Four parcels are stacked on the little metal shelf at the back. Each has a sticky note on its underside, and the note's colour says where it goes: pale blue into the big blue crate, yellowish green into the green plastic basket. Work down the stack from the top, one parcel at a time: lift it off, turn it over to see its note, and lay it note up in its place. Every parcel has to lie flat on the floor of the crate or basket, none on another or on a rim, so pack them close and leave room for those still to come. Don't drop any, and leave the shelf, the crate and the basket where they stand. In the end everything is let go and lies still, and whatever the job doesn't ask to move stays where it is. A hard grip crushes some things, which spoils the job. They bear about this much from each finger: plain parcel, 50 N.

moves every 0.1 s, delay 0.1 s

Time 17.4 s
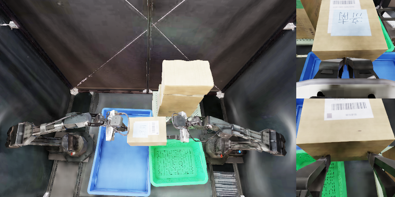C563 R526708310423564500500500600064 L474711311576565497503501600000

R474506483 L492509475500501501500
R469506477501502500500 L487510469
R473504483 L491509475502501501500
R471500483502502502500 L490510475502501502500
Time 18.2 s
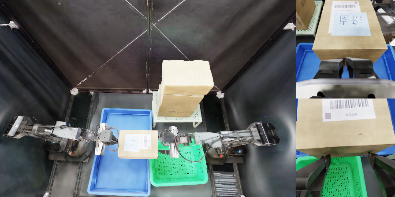C563 R514717292427569501502501600064 L462713293574567497502502600000

R469496484502502504500 L488513479504501502500
R470496484502502504500 L489514480504501502500
R471496485502502504500 L489514481505500502500
R471496486501502504500 L489514482505500502500
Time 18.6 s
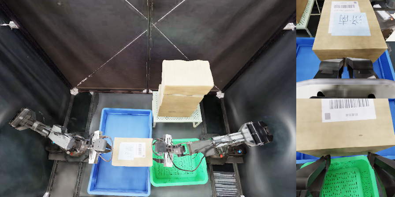C563 R506721281429570502503500600064 L454716283572569496504502600000

R472496486501502504500 L490514482505500502500
R472498485501502504500 L490515483505499502500
R472500485501502503500 L490516482505499501500
R471503484501502503500 L489519480506500501500
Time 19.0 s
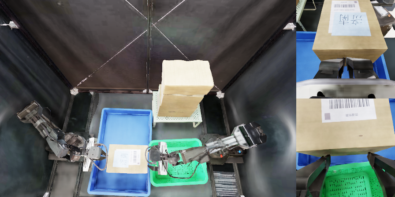C563 R500724273429571502503500600064 L448719275571571495504503600000

R472505482501502503500 L489522480506500502500
R472509482501502503500 L489525480506500502500
R472513482501502503500 L488529479506500501500
R476508488501501503500 L492524485506500500500
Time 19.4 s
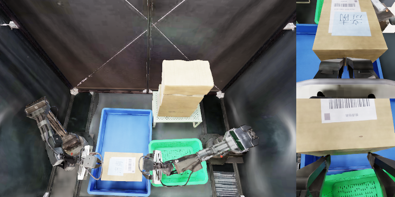C563 R493732263430572503504499600064 L441726266568573495504503600000

R479511491500501503500 L494528489506500500500
R480518492500502503500 L495534491506499501500
R482516494500501503500 L497532493506500500500
R484520497500501503500 L499536495505501499500
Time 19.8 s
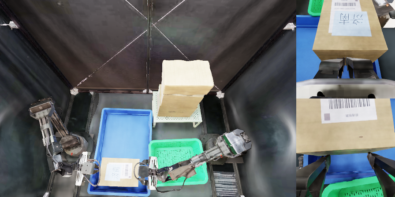C563 R489741258431573504505499600064 L437735261567574495505502600000

R485523499500501504500 L500541497505500499500
R488521501501500504500 L502536499505500499500
R490524505501500503500 L504536503505500498500
R491525507 L505537504505500498500
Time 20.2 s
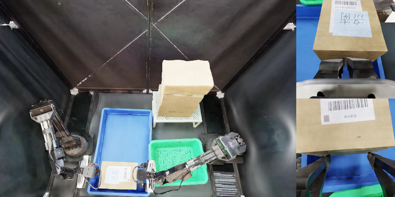C563 R487751255431572503505500600064 L436746259566575495504503600000

R491523507 L506536505505500498500
R492519508 L506531506505501498500
R492514509 L506526507505501498500
R492509509 L506521507505500498500
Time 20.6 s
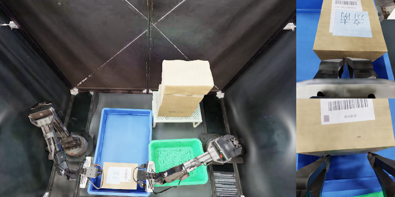C563 R487761255431572503505500600064 L435757258566575494505503600000

R492505509 L506517507505500498500
R492503509 L505515508505500498500
R491501509 L505513507505500498500
R492501509 L505513507505500499500
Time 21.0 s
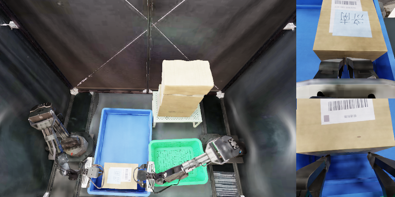C563 R487765255431572503505500600064 L435761258566575495505503600000

R491499510 L505511508505500499500
R493499508 L505510508505500499500
R495501508 L504510509505500498500
R495500508 L505508509505500498500
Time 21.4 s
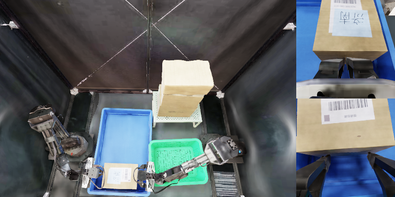C563 R487766255430571503504500600064 L435763258565576495505503600000

R495499508 L505505508504500498500
R494498508 L505504507504500498500
R495498508 L505504507504500498500
R495497507 L505504507505500498500
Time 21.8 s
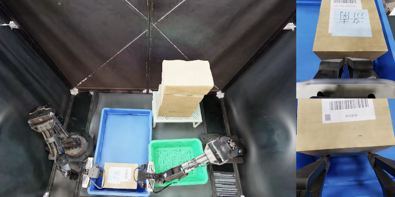C563 R487767255430571503504500600064 L435764258565575495505503600000

R494497507 L505504507505500499500
R495497508 L505503507505500498500
R495497507 L505503507504500498500
R495497508 L505502507504500498500
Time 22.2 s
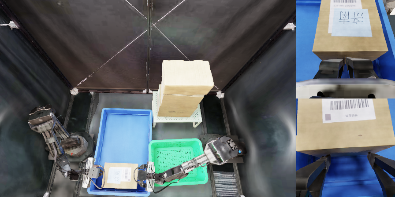C563 R487767255430571503504500600064 L435764258565575495505502600000

R495497508 L505502507503500499500
R495497508 L505502507503500499500
R495497508 L505502507503499499500
R495496508 L505501507503499498500
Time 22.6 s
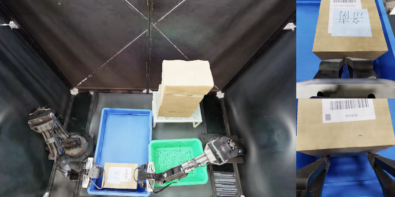C563 R487767255430571503504500600064 L435764258565576495506502600000

R495497507 L505501508504499499500
R500497502500500500500 L501503504504499499500
R505497496500499499500 L496505499503499500500
R506493496 L496500499503499500500
R506489496 L496494498
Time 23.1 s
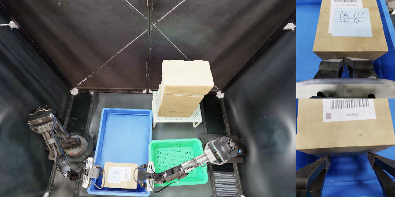C563 R487767255430572503504500600064 L435765258566575497504500600000

R506480498 L497488499
R506474498 L497484499
R508463497 L496475499501500499500
R509454497498501501500 L495468500500499500500
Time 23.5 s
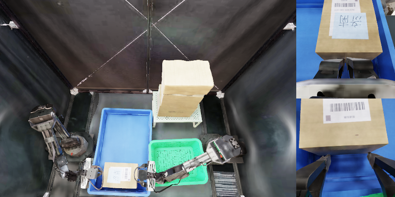C563 R489763256431573504504499600064 L434760258566575498504500600000

R517444500490504500500 L498459504496495502500
R525439505483507499500 L502453508491491503500
R534437511473511498500 L511454516484485504500
R541443519467513497500 L518457521480480505500
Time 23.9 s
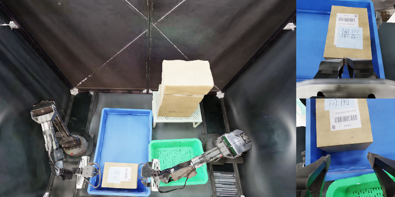C563 R495744256431573497508511599064 L433745259565576496497508600000

R544447522463514497500 L524461524477478504500
R545450521462514497500 L525463524477479503500
R548452521462513498500 L527465524477480501500
R549453520462512499500 L528466523477481500500
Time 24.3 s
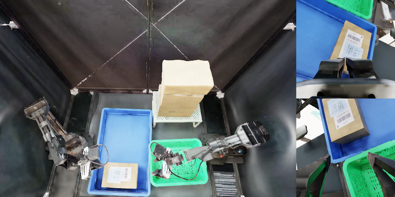C563 R511722266430567476526555579064 L442729269563577490468538587000

R550454520462511499500 L528467523477482499500
R550456521462511500500 L529467524478482498500
R549458520462511501500 L529467526477481498500
R547459519462511502500 L530467527476481497500
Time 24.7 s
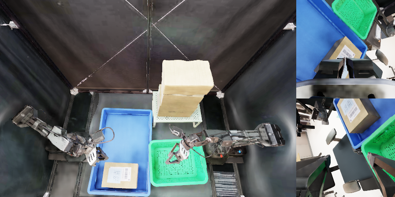C563 R527707275425554462534581548064 L450719277567573484453557567000

R544463519463511502500 L531468529476481497500
R541464518465511503500 L531467530475481496500
R536467517468510504500 L531468531474481496500
R531469515469510504500 L532468533473481495500
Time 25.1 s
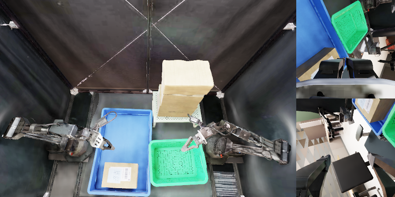C563 R545691284415529457532595499064 L461706289575563480443577529000

R525473515471509504500 L532468535473482494500
R521475515474508505500 L531468537473483494500
R518477517476507505500 L531469538473484493500
R517477518477506506500 L530469540472485493500
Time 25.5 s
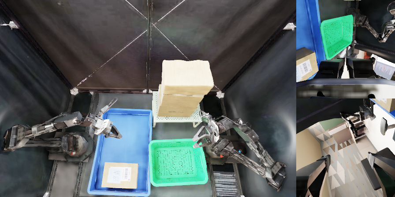C563 R554682290408512463525591467064 L471695301583551479446583489000

R516477521478506507500 L529469541472486492500
R517477524479507507500 L528469542471487492500
R519477530479507508500 L527470543470487491500
R522476535479508509500 L526470544470488490500
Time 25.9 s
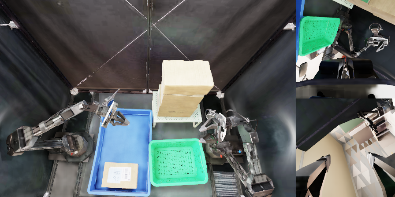C563 R560674297404498473514581443064 L480685315591536479458577452000

R529474547477508511500 L525470544470488490500
R535472556476509512500 L525470545470488490500
R541472563475508510500 L525471545470489489500
R544473565475507509500 L524472546470489489500
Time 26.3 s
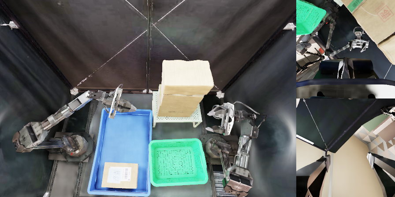C563 R570667315402484490498561421064 L489676330597519483475558422000

R541478569474504505500 L524473546470489489500
R536482571474502502500 L524473545470489488500
R527488569474498498500 L522475540472491489500
R519492566475497496500 L520478536474492490500
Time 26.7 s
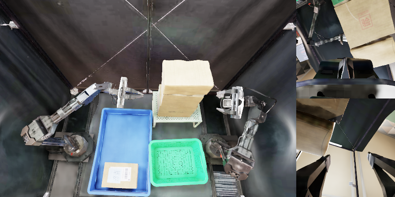C563 R581661335402481500493536407064 L496669343599505491490533406000

R510496555478495495500 L517481529478493491500
R504498547480495495500 L516485525480494492500
R498498535484495496500 L515488518485496493500
R493498526488496498500 L516490512488498495500
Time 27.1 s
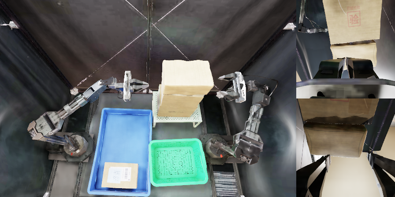C563 R585660356401490501498507400064 L503663355600494501502506400000

R492498515493497499500 L514492505492499496500
R492499508497497501500 L511494500495500497500
R495498504499498502500 L507495498498501498500
R497498502 L504496498
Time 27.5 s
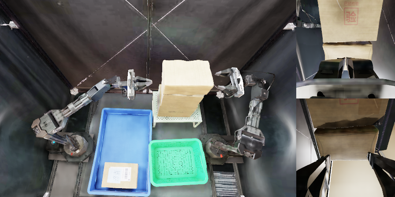C563 R582660359400492500500501400064 L506662356600492503503501400000

R499498501 L502496498
L501496498
L501496498
L501496498
L501496498
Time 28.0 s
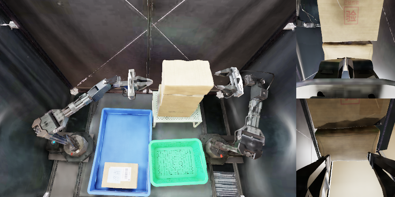C563 R582660360400491500500501400064 L506662356600492503503501400000

L501498498
L500499498
hold
hold
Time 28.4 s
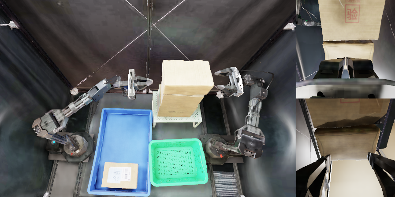C563 R582660360401490499501501400064 L507661356600491503503500400000

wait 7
R490500500 L510501500
R481500499500499500500 L519501501
R478500498 L523500501500499500500
R484502498 L516498501
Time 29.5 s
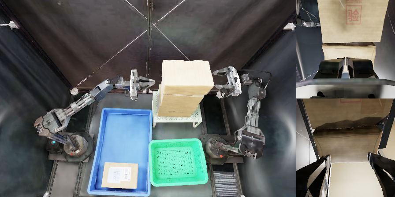C563 R578659360401490498502501400064 L510662356600491502502499400000

R488503499 L513498501
R489503500 L511497502
R489503500 L511497501
R492502500 L509497501
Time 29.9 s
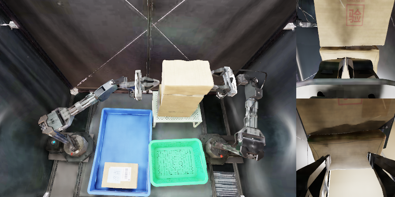C563 R573659359401490497503500400064 L515662356600492503503499400000

R495503499500500499500 L506498499
R496503498500499499500 L505500498500501500500
R495502496 L505501496
R494502495500498499500 L505502496500501501500
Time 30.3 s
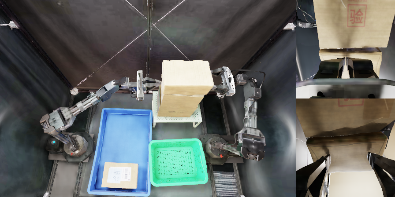C563 R572659359401490498502500400064 L517663355600492503503499400000

R494503495 L505502496
R495503495 L505501496
R494502495 L505501496
R495502495 L505501496
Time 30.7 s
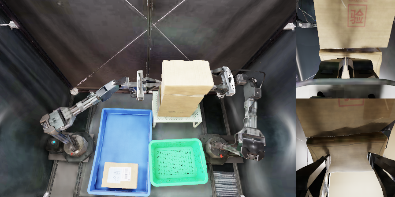C563 R572659359401490498502500400064 L517663355600492503503499400000

R495503495 L505501496
R495503495 L505502496
R495502495 L505502496
R495502495 L505502497
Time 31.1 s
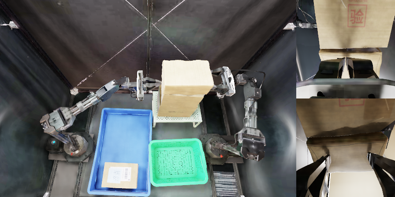C563 R572659360401490498502500400064 L517663355600492503503499400000

R495502495 L505502496
R495502495 L505502496
R495502495 L505502496
R495502495 L505502496
R495503495 L505502496
R493494491502497500500 L507496492501502500500
R491485486504496500500 L510491487503502500500
R492474477511496501500 L510480479510502499500
R494466469518496503500 L511473471517503498500
R494467465522496504500 L510474466520504497500
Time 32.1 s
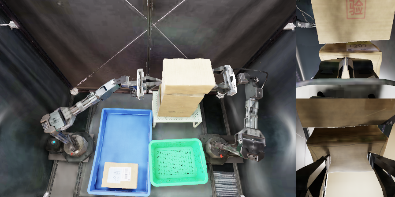C563 R572652357401488498501510400064 L518657353600491502503509400000

R493472464523495504500 L510478464522504497500
R492477465523495504500 L509482463522504497500
R492481465523495503500 L508485463522505497500
R491485466524496503500 L507489463522506497500
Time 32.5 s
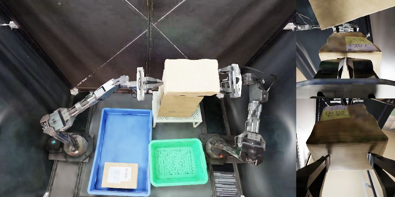C563 R572644348402483493500536407064 L518649346599487498503535406000

R491488468523496503500 L507493464522506497500
R490491470523496502500 L505497464521507498500
R489494471523495502500 L504498464521507498500
R487497472523495502500 L502501463522507498500
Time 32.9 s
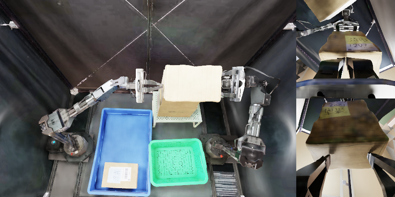C563 R571640340402482487500560420064 L516646340599486491502559419000

R486499473523496502500 L501504463522507499500
R485502474522496501500 L501509464521508500500
R486505477522496501500 L501514466521508501500
R485509479521496501500 L500520469521507501500
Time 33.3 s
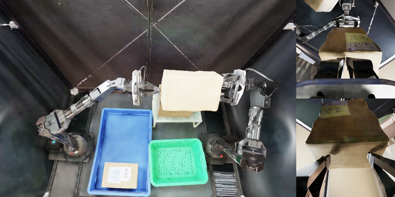C563 R568639332403484479500580440064 L513644333597486483501579438000

R485511480521497501500 L499522471521507501500
R485512481521497501500 L499524472521507502500
R485514483521498501500 L499527473521507502500
R484515485520498501500 L498529475522506502500
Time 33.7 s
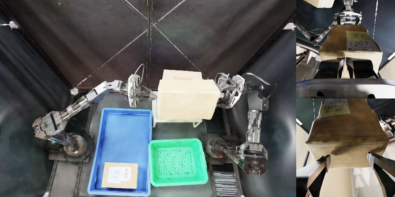C563 R564642325405490472500593464064 L508647326596490474500592462000

R484516486520498501500 L498530476521506503500
R484516489520498501500 L498532477521506503500
R484517490520499501500 L498532478522506503500
R484517492520499501500 L499533478522506503500
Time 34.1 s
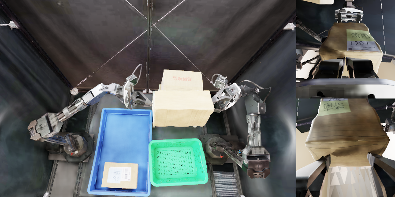C563 R559648318406498466501600491064 L504652321595497468499599487000

R485518492520499501500 L499535478522506503500
R485518493519499501500 L499536478521507504500
R484518493519499501500 L500537480521506504500
R484518495520500502500 L500538483521506504500
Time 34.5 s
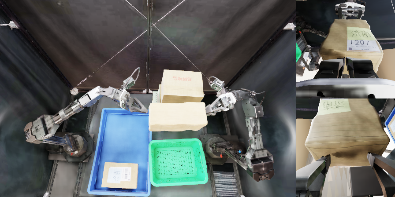C563 R555653313407507463502599514064 L500658315593505464499599511000

R483519495520499502500 L500538484522506504500
R483520496520499501500 L500539487521505504500
R482520497519499501500 L500538489521505504500
R481521498519499501500 L499539491521504504500
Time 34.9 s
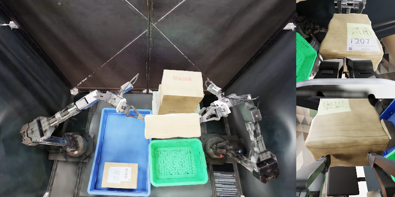C563 R551661308409518463502592539064 L496665310590516460500593537000

R480521498519498501500 L498538494522504504500
R479523498519498500500 L498538496522503504500
R479525499520498499500 L497537499522503504500
R478527500520498499500 L497537502521502503500
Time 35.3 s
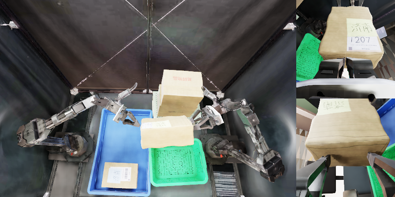C563 R547669305411529465502579562064 L491674305587530460501580561000

R477529502520498498500 L495535505521502503500
R477531504519498498500 L495535508521501503500
R476533505519498497500 L495534509521501502500
R476534506520498497500 L494533512522500502500
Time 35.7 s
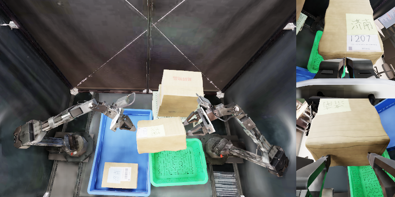C563 R541679303414542472501557582064 L486687303582544465503559581000

R475537507520498496500 L493533513522500502500
R474539509520498495500 L492533514522500502500
R474541510521499494500 L492533515522500502500
R475540511520500494500 L492530515522499501500
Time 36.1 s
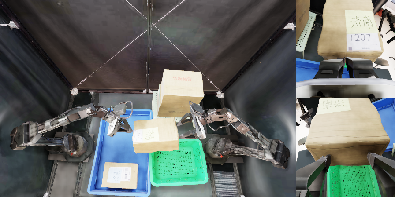C563 R535690304417552482501534594064 L480698306579556475504536593000

R476537512518500495500 L494527513520500501500
R480529511514501496500 L497520511515500500500
R482526511511501496500 L500514510513500499500
R483522510509501497500 L501510508511499499500
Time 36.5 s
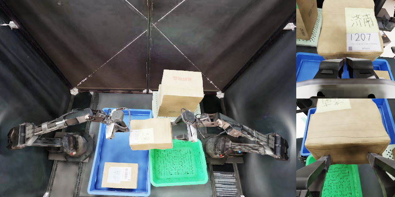C563 R531698306419559491501516599064 L476706308577562485504518598000

R485520509508502498500 L502508507510499499500
R486517508506502498500 L503505505508500498500
R487515508505502499500 L504503504506500498500
R487514508505502499500 L505502504505500498500
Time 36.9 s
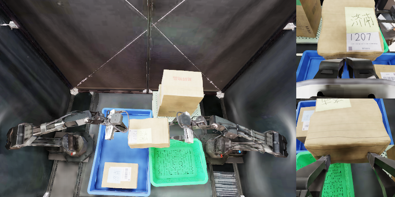C563 R529703307421562497501507600064 L474710311575565492504508600000

R488512507504502499500 L506501502504500497500
R489511507504502499500 L506500501504500497500
R491511507503501500500 L506499501504500498500
R491509506 L507497500502500497500
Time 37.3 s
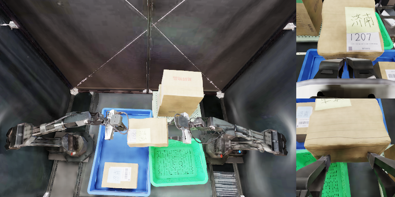C563 R528706308423563500501502600064 L472712312574567496504503600000

R492507506 L508496500501500497500
R492505506 L508495500501500497500
R492503506 L508496499500500497500
R492503506 L508496499500500497500
